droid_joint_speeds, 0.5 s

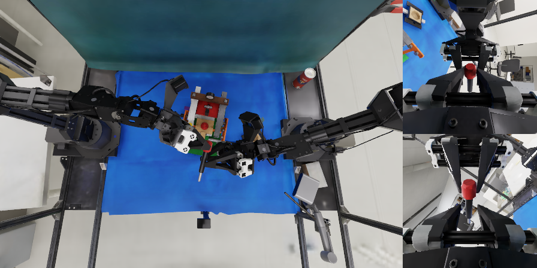R joints 18 -7 41 8 -49 54, -124 -8 345, -19 96 23, 44 29 -85, 30. L joints -5 -11 14 -29 25 -39, -81 -3 369, -27 -86 -44, -43 -30 85, 21. Camera -147 15 801, 21 -2 -98, 2 -100 2

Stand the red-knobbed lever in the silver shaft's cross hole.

[-0.01, -0.01, 0.00, -0.02, 0.01, 0.02, 1.00, 0.00, 0.00, 0.00, 0.00, 0.00, 0.00, 1.00]
